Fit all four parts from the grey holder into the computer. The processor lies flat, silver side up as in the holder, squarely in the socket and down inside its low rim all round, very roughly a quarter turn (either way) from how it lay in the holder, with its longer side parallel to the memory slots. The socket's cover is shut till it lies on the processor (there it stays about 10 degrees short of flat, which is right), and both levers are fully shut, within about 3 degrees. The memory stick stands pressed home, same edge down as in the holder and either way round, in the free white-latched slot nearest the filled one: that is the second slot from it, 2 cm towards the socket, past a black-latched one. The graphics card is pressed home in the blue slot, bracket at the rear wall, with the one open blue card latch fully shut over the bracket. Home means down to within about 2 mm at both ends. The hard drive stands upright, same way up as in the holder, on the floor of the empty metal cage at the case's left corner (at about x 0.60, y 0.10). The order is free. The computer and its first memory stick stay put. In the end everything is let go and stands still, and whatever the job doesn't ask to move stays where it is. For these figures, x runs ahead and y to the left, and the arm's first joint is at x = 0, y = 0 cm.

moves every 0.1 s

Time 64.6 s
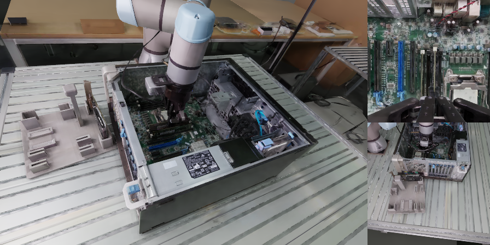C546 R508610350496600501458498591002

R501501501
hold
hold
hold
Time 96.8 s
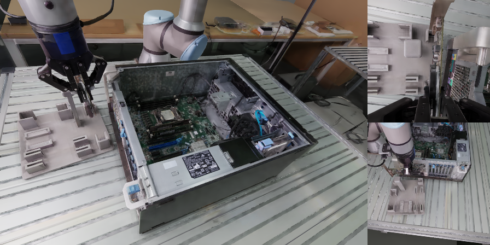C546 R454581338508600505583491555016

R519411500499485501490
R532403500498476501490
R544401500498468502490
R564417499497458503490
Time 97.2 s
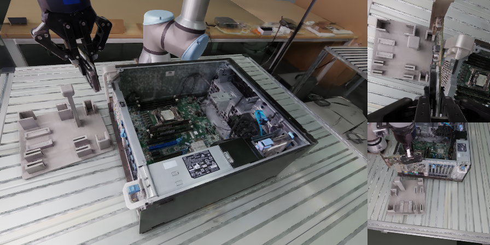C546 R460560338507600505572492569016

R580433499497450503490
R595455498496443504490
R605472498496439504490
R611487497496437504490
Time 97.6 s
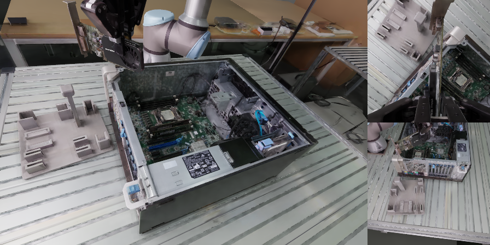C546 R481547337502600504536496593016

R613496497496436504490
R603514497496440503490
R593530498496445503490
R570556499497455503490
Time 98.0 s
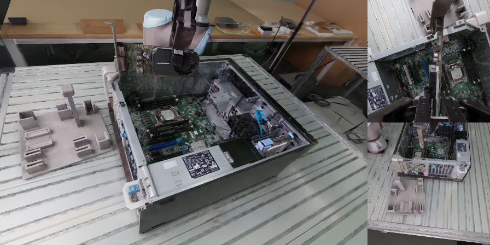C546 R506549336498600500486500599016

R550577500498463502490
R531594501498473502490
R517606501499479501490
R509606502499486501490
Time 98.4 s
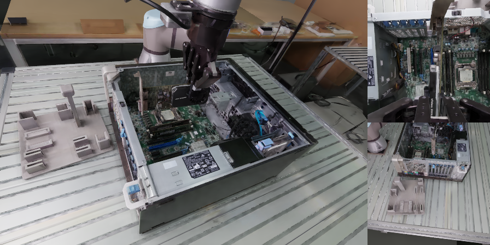C546 R515570336497600497461501592016

R504603502500491501490
R496588500500495501490
R490573498
R486556497
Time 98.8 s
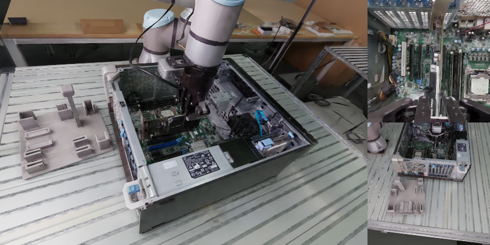C546 R515590336497600497456501590016

R483543495
R486532497
R489525498
R493517499
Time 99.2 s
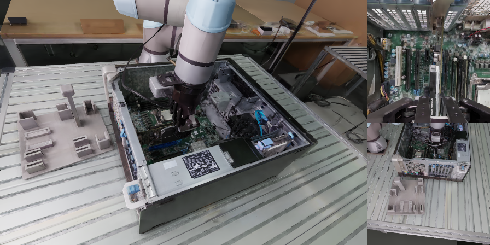C546 R512601334496600497456501590016

R496511500
R498506501
R499503501
hold
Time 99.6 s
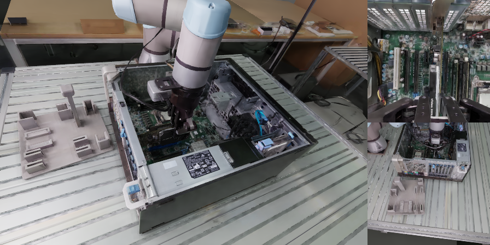C546 R511602334496600497456501590016

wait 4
R499501500
R498502499499500499490
R498503499
R499504499
R499504499
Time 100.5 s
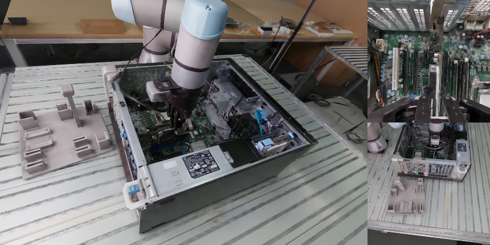C546 R510603335497600497456502590016

R499505499
R500504499
R500503499
R500502499
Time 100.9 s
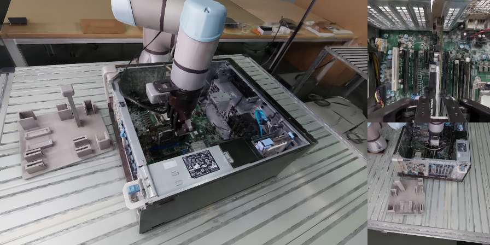C546 R510604334497600496456502590016

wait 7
R499502499
R499503499
R499504499
R499504499
R499504499
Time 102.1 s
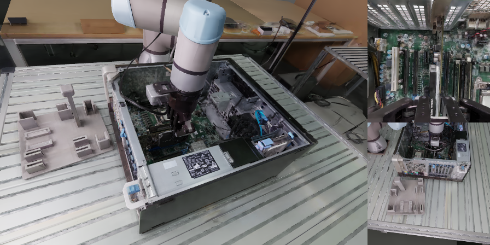C546 R511605334498600496456502590016

R499503499
R498502499
R498501500
R498501500
R498501500
R498501500
R498501500
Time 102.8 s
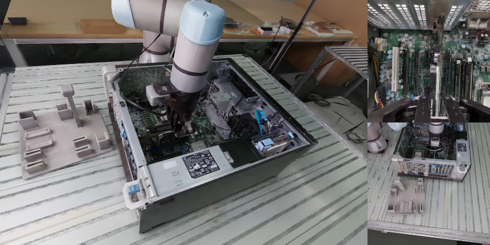C546 R511606334498600496456503590016

R498501500501500501514
R498501500501500501512
R498501500501500501512
R498501500500500501512
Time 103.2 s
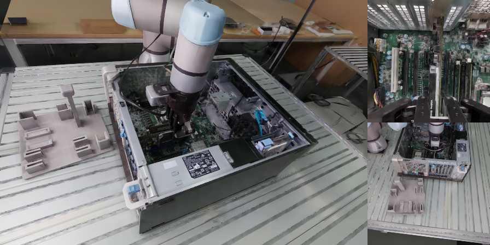C546 R510606334497600497456502590023

R500500500500500500510
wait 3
R500493500
R500487500
R499468500
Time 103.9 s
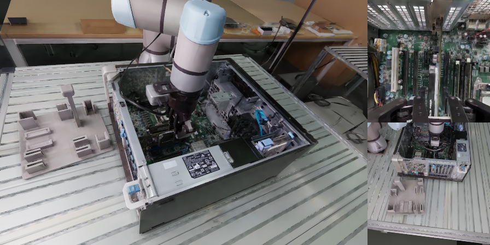C546 R510605334497600496456502590028

R498452499
R486434494502500497472
R474422489504501494472
R456420481507502488472
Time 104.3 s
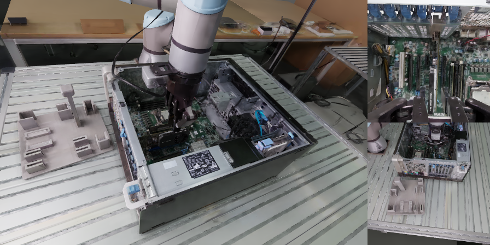C546 R508591333499600498456502590022

R441421475510503483490
R426434469514502474484
R415446465517502465500
R411468464520502457500
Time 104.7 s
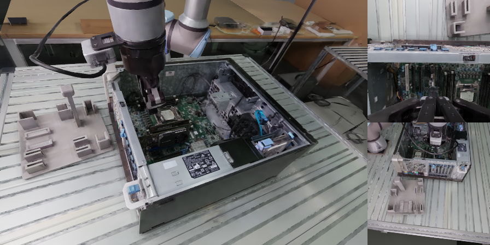C546 R492575325518598509457499590000

R410485463521502451500
R422512468521502451500
R434534473520502452500
R456556483517501459500
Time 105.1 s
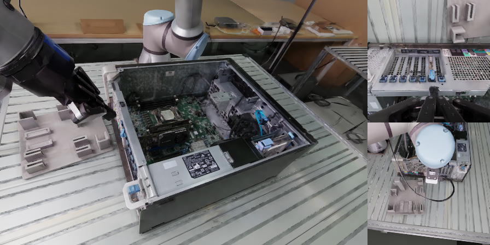C546 R475574318550583524458499591000

R474571490514501464500
R497568500511501473500
R515561507508501480500
R523544511505501487500
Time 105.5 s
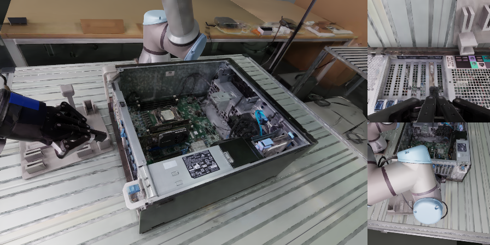C546 R470591316571562533458500591000

R526530513503500492500
R520518510502500496500
R514510507
R508505504
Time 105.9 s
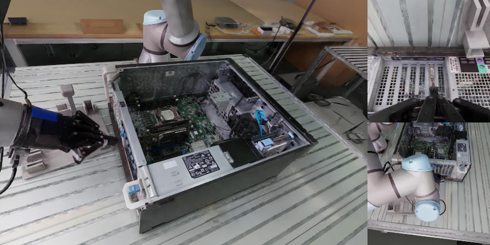C546 R475596318574558534459500591000

R505502502
R503501501
hold
hold
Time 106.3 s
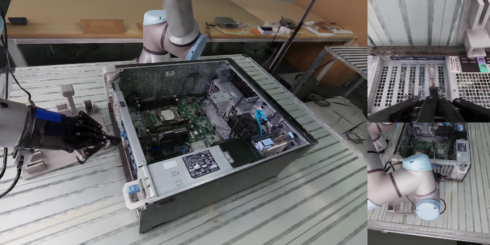C546 R476597319574557534459500591000

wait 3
R500496500
R501493501
R502488501
R502483501
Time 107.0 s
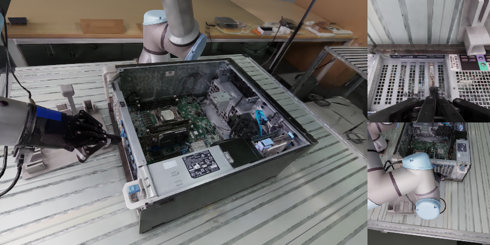C546 R477595319574557534459499591000

R500481500
R499479499
R499481499
R499482499
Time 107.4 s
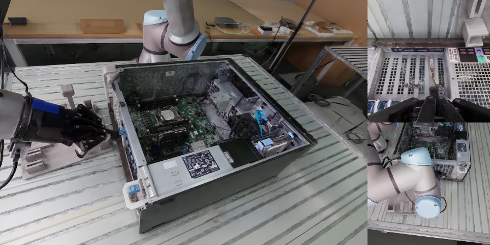C546 R477591319574557534459499591000

R500487500
R502491501
R503494502
R504497502
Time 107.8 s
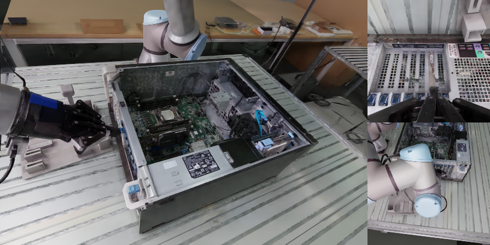C546 R477588319574557534459500591000

R503498502
R503499501
hold
hold
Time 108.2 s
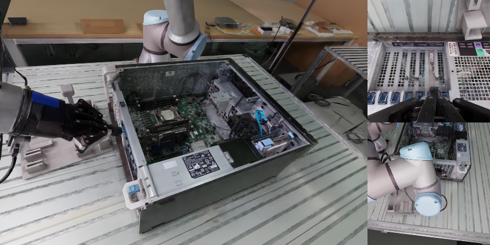C546 R478588319574557534459500591000

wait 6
R495499498
R490498496
R479491492499500503540
R469485488497500506540
R466473486494500513540
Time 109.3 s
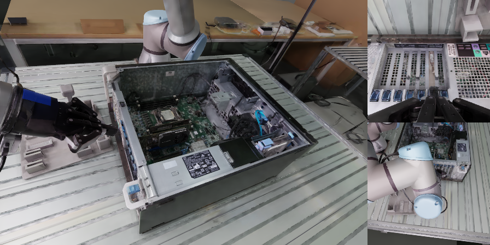C546 R475587318574558534458500591000

R466463486491500520540
R471463488491500521540
R477465490491500520540
R484476493494500514540
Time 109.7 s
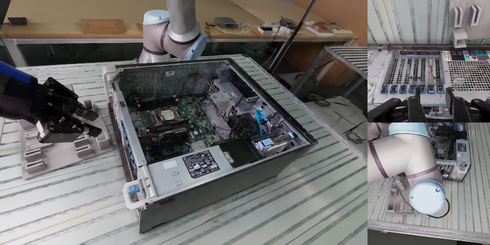C546 R467578315563572529458500591044

R491484496496500509540
R495491497498500505540
R497495498499500502526
R498498499499500501513
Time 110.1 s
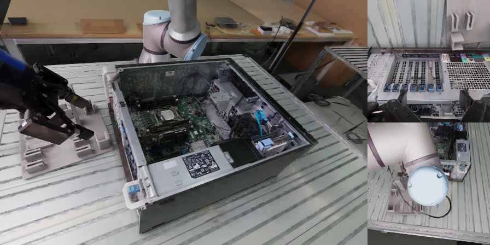C546 R466575314559576527459500591083

R499499499500500501510
hold
hold
hold
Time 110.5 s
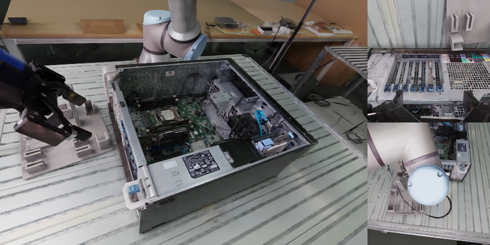C546 R465575314559576527459499591089

hold
hold
hold
hold
